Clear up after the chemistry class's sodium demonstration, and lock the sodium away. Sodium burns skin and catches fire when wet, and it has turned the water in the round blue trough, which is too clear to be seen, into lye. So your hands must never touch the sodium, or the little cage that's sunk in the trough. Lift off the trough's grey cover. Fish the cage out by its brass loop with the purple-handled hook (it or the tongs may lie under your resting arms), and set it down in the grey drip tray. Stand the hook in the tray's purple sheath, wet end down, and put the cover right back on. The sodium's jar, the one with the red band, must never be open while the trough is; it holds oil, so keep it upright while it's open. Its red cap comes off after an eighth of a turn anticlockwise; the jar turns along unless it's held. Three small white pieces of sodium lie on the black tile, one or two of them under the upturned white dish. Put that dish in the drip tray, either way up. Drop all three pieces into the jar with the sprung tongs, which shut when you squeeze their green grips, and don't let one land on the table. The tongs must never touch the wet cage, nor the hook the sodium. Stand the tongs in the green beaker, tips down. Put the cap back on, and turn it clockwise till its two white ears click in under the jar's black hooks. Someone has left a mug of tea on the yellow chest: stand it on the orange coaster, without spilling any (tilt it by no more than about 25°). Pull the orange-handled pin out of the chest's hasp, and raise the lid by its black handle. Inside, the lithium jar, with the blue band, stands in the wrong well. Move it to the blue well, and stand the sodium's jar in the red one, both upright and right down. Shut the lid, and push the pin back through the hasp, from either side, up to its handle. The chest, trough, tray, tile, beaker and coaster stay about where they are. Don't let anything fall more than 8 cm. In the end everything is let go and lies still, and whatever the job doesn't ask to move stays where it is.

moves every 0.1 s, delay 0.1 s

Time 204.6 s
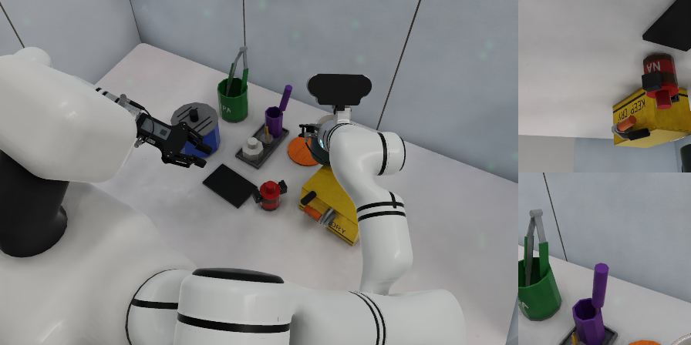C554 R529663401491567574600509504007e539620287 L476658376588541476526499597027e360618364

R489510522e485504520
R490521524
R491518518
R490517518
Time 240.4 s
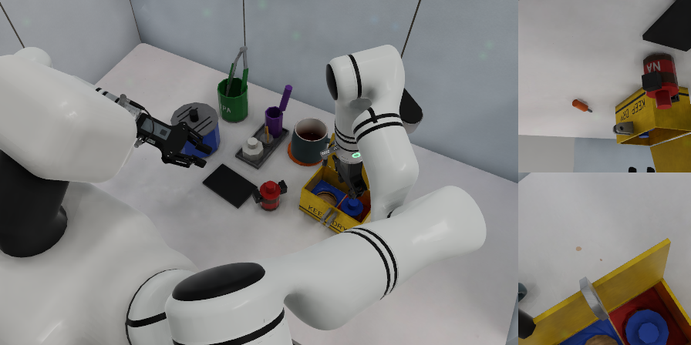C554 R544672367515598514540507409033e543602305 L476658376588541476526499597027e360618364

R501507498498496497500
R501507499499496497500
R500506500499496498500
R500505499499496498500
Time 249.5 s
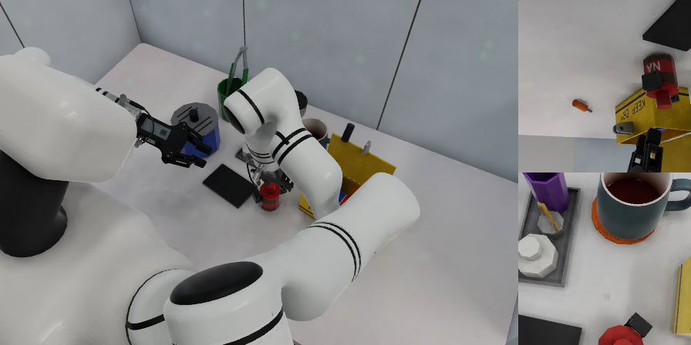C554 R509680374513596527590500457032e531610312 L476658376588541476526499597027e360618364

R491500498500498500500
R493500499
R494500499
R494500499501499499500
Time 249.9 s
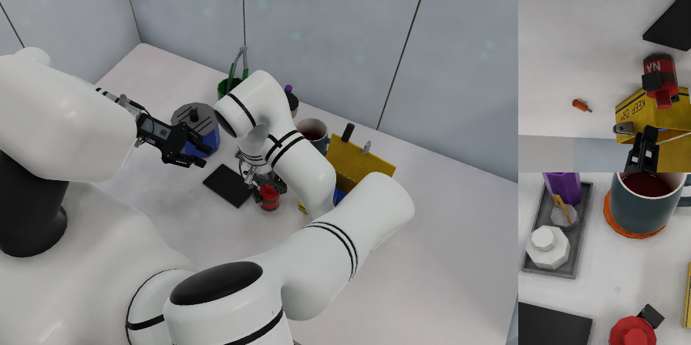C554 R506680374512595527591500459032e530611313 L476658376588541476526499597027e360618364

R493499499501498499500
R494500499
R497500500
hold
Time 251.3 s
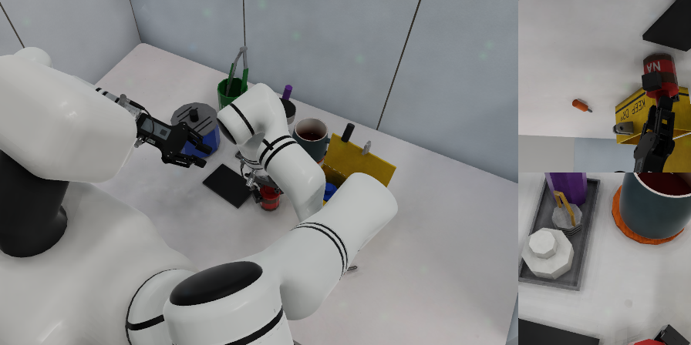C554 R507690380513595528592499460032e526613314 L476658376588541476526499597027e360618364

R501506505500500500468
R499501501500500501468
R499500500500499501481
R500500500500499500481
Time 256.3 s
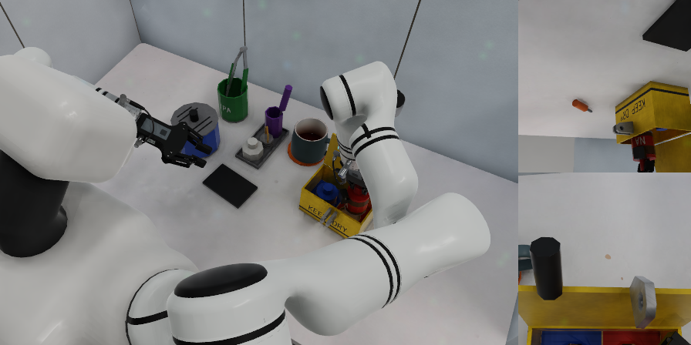C554 R551676369525595519580491441020e544603303 L476658376588541476526499597027e360618364

R497516502
R497514502
R500508501
R499506499
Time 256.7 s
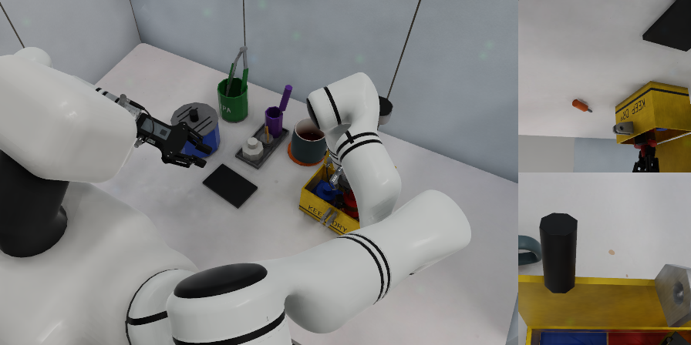C554 R550682370527594518580488441020e542606305 L476658376588541476526499597027e360618364

R499507500
R498507501
R498505502
R497504502
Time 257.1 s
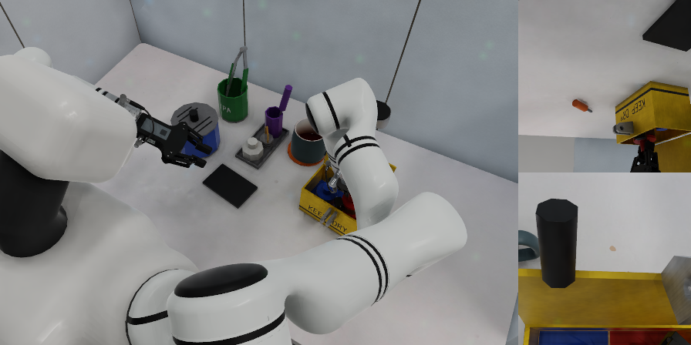C554 R550684370527595518580488441020e541607304 L476658376588541476526499597027e360618364

R497504502
R499505501501499501490
R501505499502500502490
R502505498502500503490
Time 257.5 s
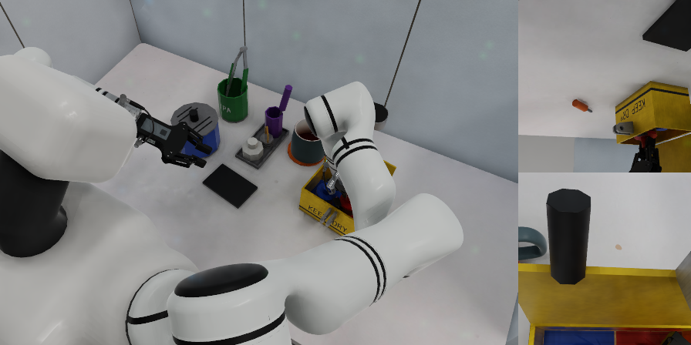C554 R550686371526595519580489441020e541608304 L476658376588541476526499597027e360618364

R501503499
hold
hold
hold
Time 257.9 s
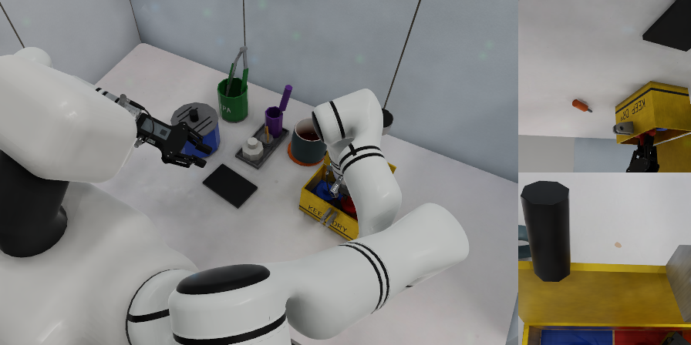C554 R550687370524595520581492441020e542609302 L476658376588541476526499597027e360618364

R500502499501500501490
R501504499502500502490
R503505498502500503490
R502504498
R502504498501501502490
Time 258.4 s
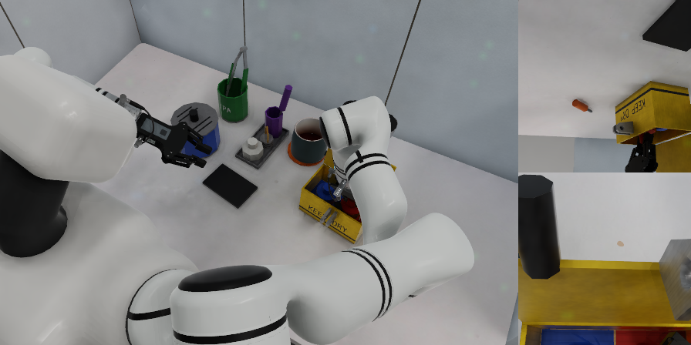C554 R551689370521595522581496441020e542610299 L476658376588541476526499597027e360618364

R501504499502500503490
R502504498502500502490
R502503498
hold
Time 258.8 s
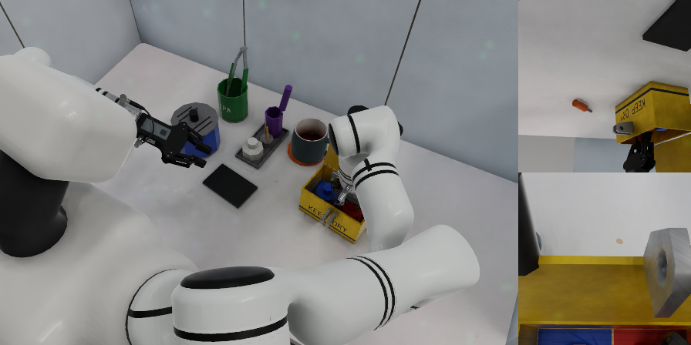C554 R551690369519595524581499441020e543611297 L476658376588541476526499597027e360618364

R500500500500500500514
R500500500500500500511
R501500500500500500509
hold
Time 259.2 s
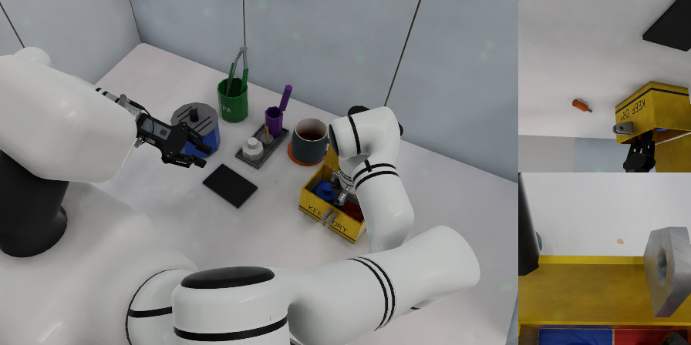C554 R551690369518595525581500441029e543611297 L476658376588541476526499597027e360618364

hold
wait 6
R499486499
R498472498
R499466498501504501516
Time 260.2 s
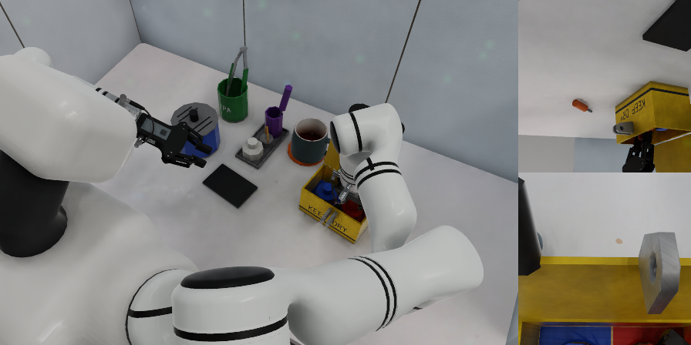C554 R551687369518595525581500441030e544609296 L476658376588541476526499597027e360618364

R499468496501509503516
R498474496502513505510
R496478496503515506500
R495480494503516507500
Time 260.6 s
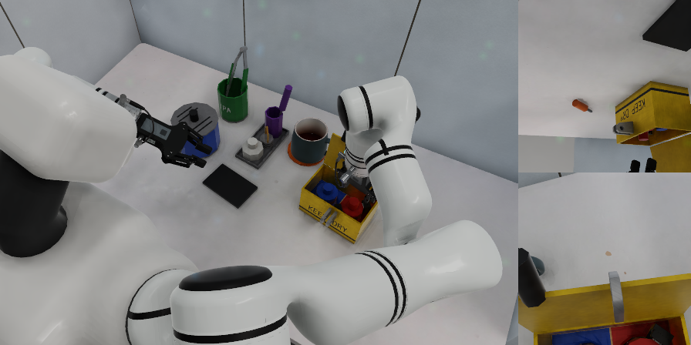C554 R550675368516596525570506429045e547605297 L476658376588541476526499597027e360618364

R496480494503516507500
R497481495502517507500
R496481496502517507500
R496482500503516506500
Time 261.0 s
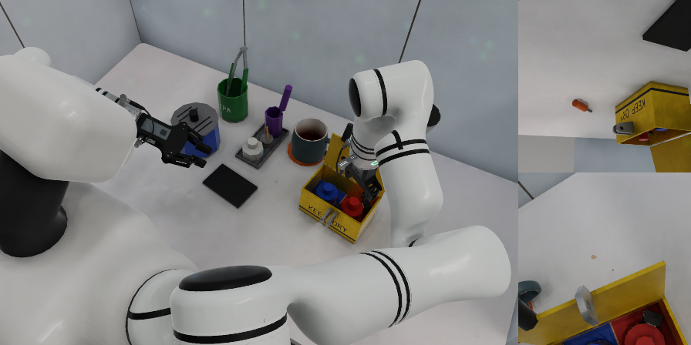C554 R548666365512596525549516414046e548604296 L476658376588541476526499597027e360618364

R496484502503516506500
R496485506503516507500
R496486508503516507500
R496488510503516507500e493501512
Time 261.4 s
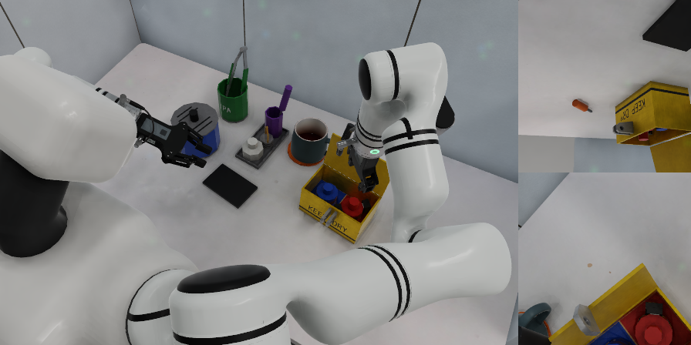C554 R547659367509596527523524406046e547603298 L476658376588541476526499597027e360618364

R495489513503516507500e492501513
R496492516502516507500
R497492519503516507500
R497492521503517507500
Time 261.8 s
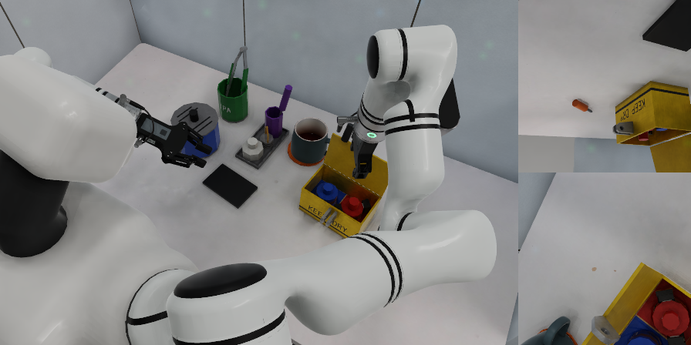C554 R546655372505596529496529404046e545602303 L476658376588541476526499597027e360618364

R496493521503516507500
R496493522504516506500
R497493521503516506500
R498496513502509504500
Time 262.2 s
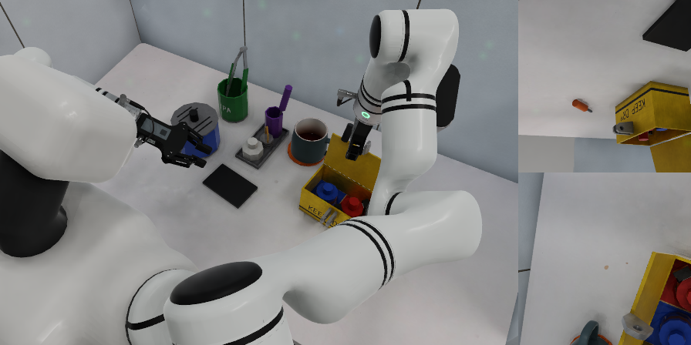C554 R545652381503595532469531410046e542600308 L476658376588541476526499597027e360618364

R498496512502507503500
R498497512501510504500
R498496513502509504500
R498497509502506502500
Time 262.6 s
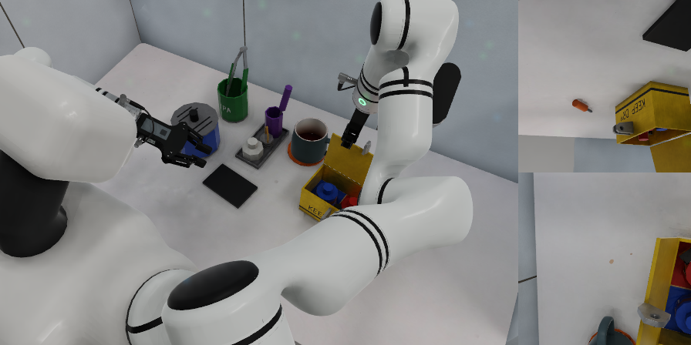C554 R545651386502594534455531416046e540598312 L476658376588541476526499597027e360618364

R499498507501505502500
R498498507501505502500
R499497507501505501500
R499498506500504501500
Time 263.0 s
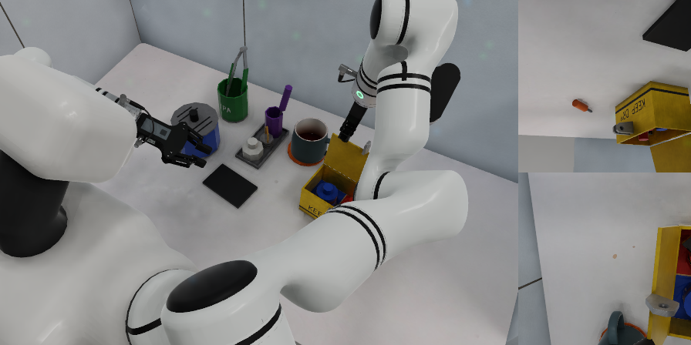C554 R544650388502593535447531421046e539597313 L476658376588541476526499597027e360618364

R499498506501504502500
R499498507501505502500
R499500504500503501500
R498499502
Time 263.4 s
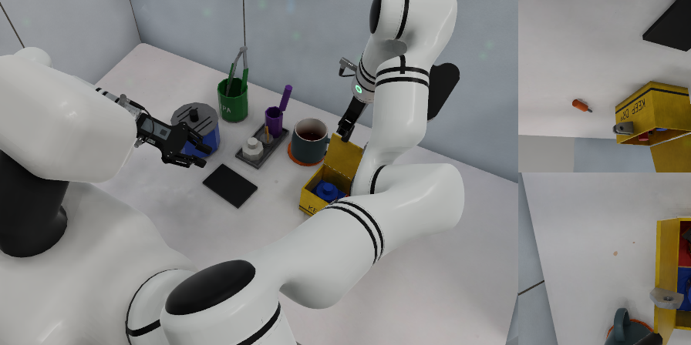C554 R544649391502593536442530425046e538597315 L476658376588541476526499597027e360618364

hold
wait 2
R502513504
R504525507
R504526506
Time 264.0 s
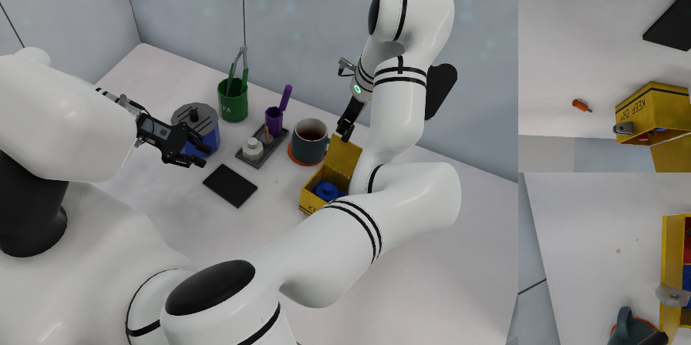C554 R545652392502593537441530425046e538597315 L476658376588541476526499597027e360618364

R503521505
R500517502
R498516499501500499500
R493508491503500497500
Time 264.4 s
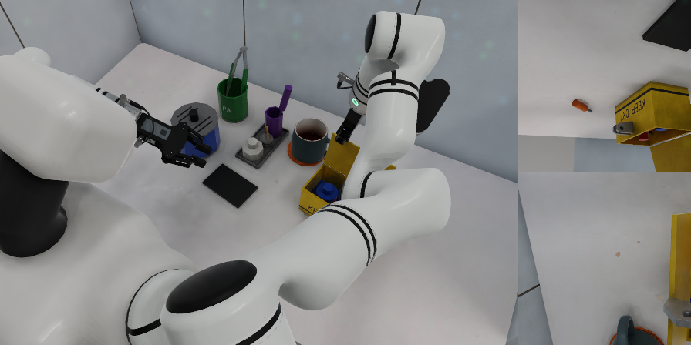C554 R545660394502593537441531425046e536601314 L476658376588541476526499597027e360618364

R488502484505500496500
R485503479505500495500
R485506477505500495500
R485508477505500495500
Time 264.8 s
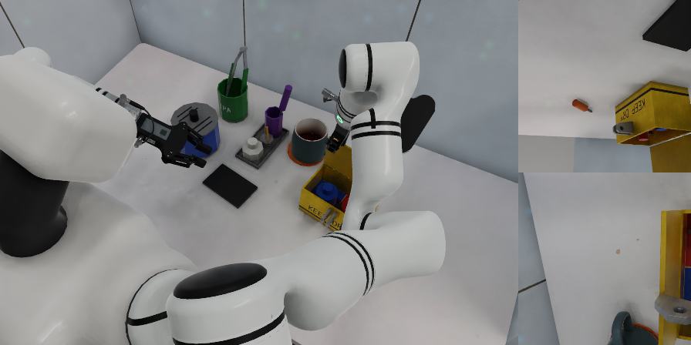C554 R541660389508589545444541428046e536611306 L476658376588541476526499597027e360618364

R486509479505500496500e487530475
R487510481505500496500e486528476
R487512482505500496500
R489512484505500496500
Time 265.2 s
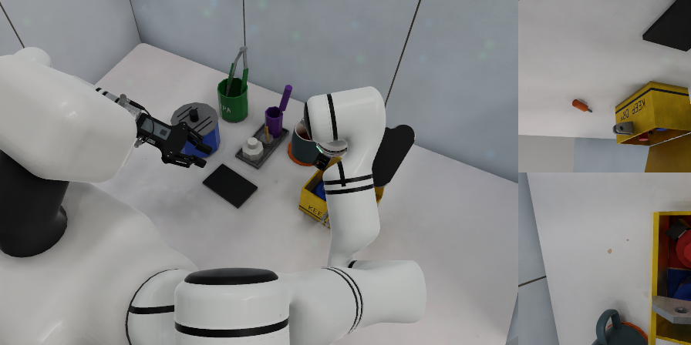C554 R535662381514584553448552432046e532623296 L476658376588541476526499597027e360618364

R490512485505501497500
R491512486505501497500
R491513487504500497500e494511472
R492514488504501497500e495508472
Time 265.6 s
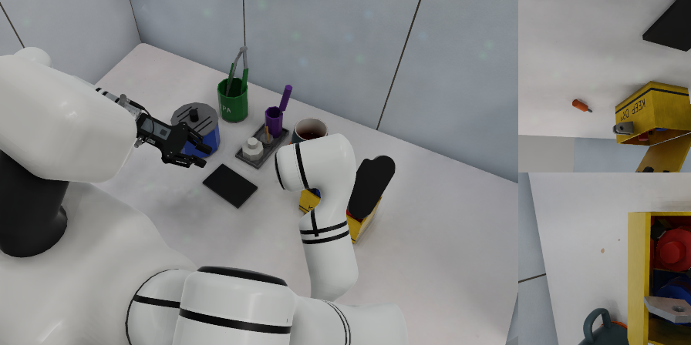C554 R531667376519579559451559436046e527630284 L476658376588541476526499597027e360618364

R495513488505501496500
R496514489505501496500
R494516489505500496500
R494517491505500496500e491504469
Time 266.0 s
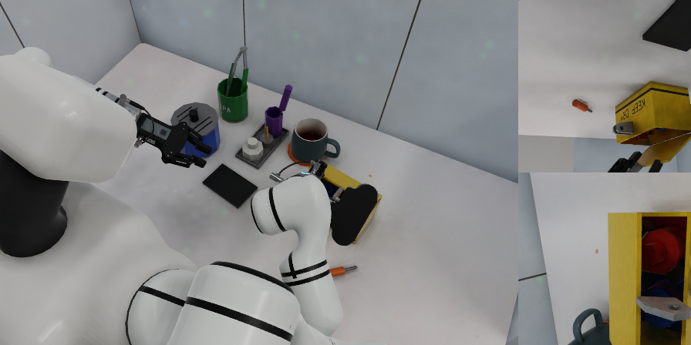C554 R528672372523573564455567441046e523634273 L476658376588541476526499597027e360618364

R496518491506501496500e492501471
R499517493505501495500
R500518493504501495500
R499515495504500496500
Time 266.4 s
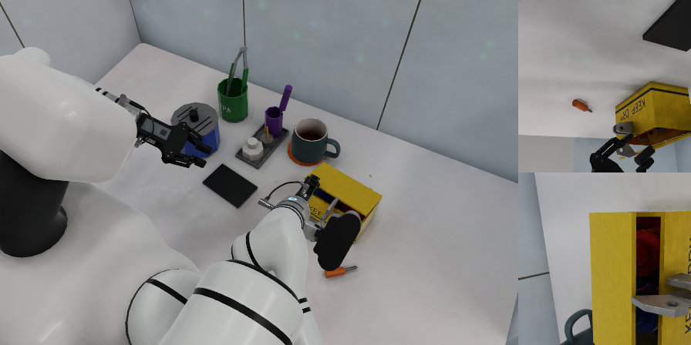C554 R526679369528565570459574447046e519635262 L476658376588541476526499597027e360618364

R499513496503500498500
R500508498502500499500
R499507499502500498500
R498507499e501499496
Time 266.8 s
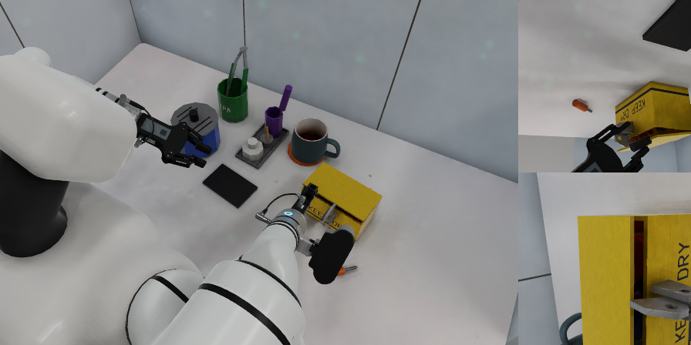C554 R526683368531561573461578451046e515635256 L476658376588541476526499597027e360618364

R498508499502500499500e503498498
R501505500502499498500
R500506499501499498500
R500507499501500498500
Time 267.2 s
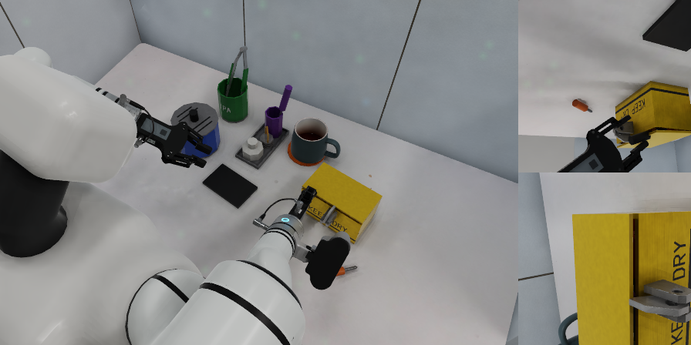C554 R525686368531558575463580453046e515635255 L476658376588541476526499597027e360618364

R499506499
R498503499
R498502499
R498501499
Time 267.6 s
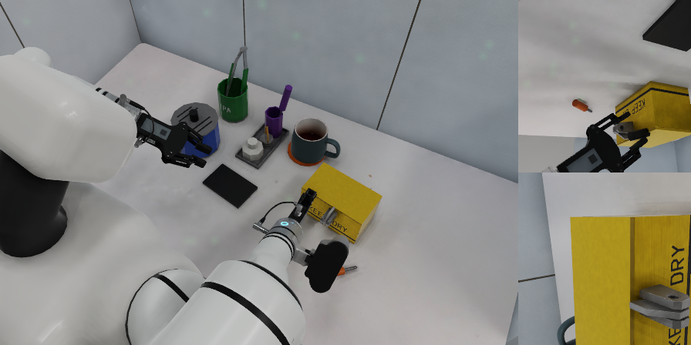C554 R526687368533557575464581454046e513635254 L476658376588541476526499597027e360618364

R498501500
R498502500
R498502499
R498501499
R498501500
R498502500
R498502499
R498501499
R498501500
R498502500
R498502499
R498501499
R499493500
R500486500
R495481488
R491481475499499499500
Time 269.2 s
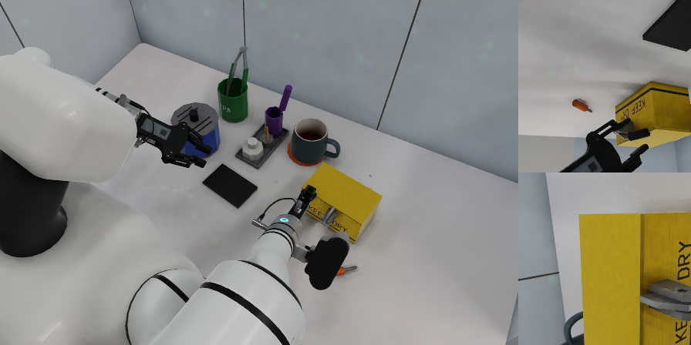C554 R525683368532557576464581454046e515635254 L476658376588541476526499597027e360618364

R495494473492497497482
R502503477487495494482
R503508483485493494489
R503510486485492494500
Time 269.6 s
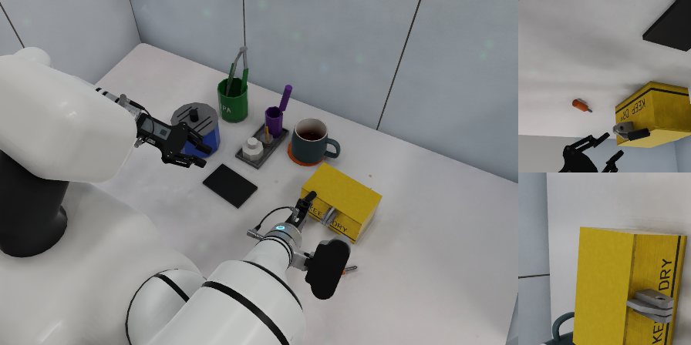C554 R524681358532565569471576442030e518633251 L476658376588541476526499597027e360618364

R504509487485493493500
R503509487485493493500
R503509488485493494500
R503509488485493494500
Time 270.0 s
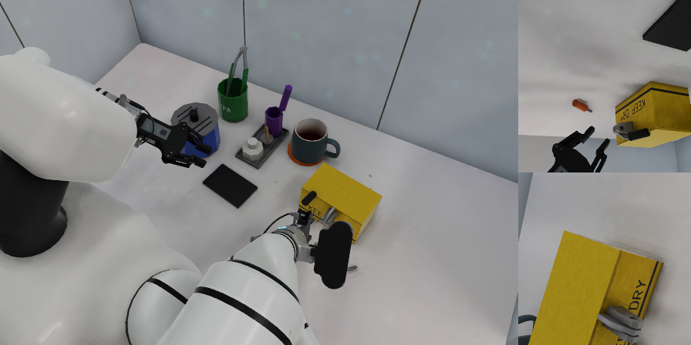C554 R526685351532576556486563423029e524632259 L476658376588541476526499597027e360618364

R503509488484492494500
R502509488484492494500
R502508488485493494500
R502509488485493494500
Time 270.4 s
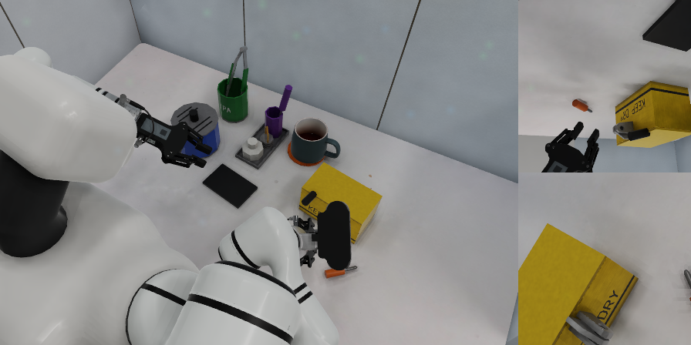C554 R528689346535584541500544410029e528631269 L476658376588541476526499597027e360618364

R503509488485492493500
R502508488485492494500
R500505493491496497500
R500504495493497497500
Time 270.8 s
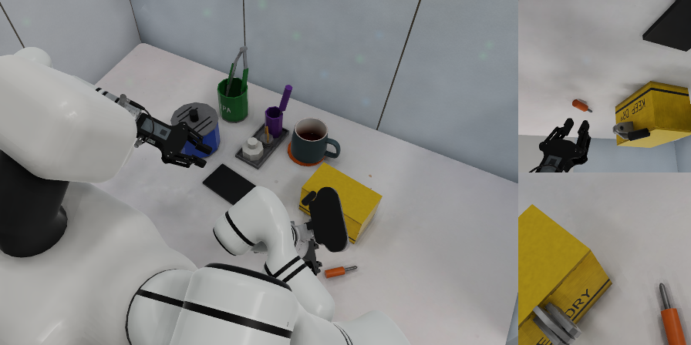C554 R529693340539588527512524404029e528631278 L476658376588541476526499597027e360618364

R502506493491495496500
R501505493491495497500
R500503495494497498500
R500503497495498498500
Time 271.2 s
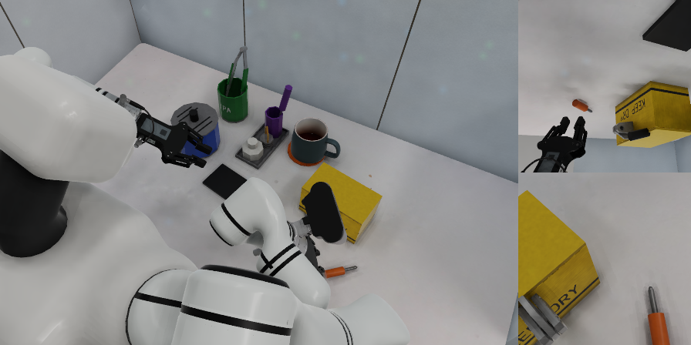C554 R530695338542589519518512402029e528630283 L476658376588541476526499597027e360618364

R500504496495497498500
R499503495495497498500
R500503495494497498500e503495511
R500503496494497498500e504494512
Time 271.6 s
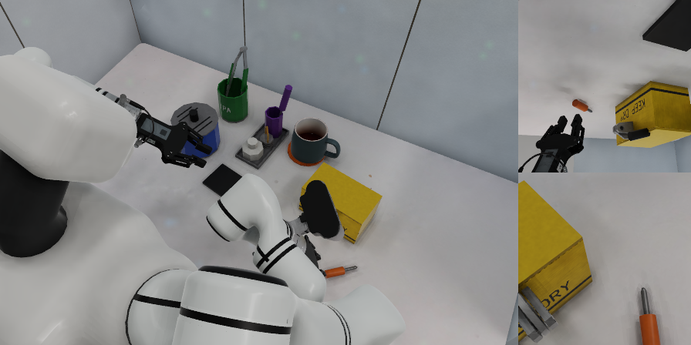C554 R530696336544589513522504402029e527630285 L476658376588541476526499597027e360618364

R502501498497498498500
hold
hold
hold
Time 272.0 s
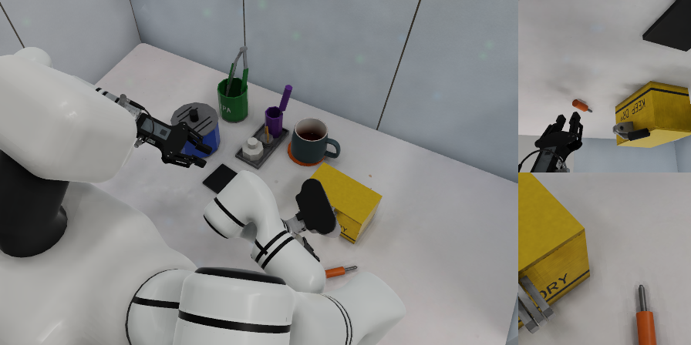C554 R530697335545588511524500403029e528629288 L476658376588541476526499597027e360618364

R508508501
R516515503
R519516502
R517515502
R512512502
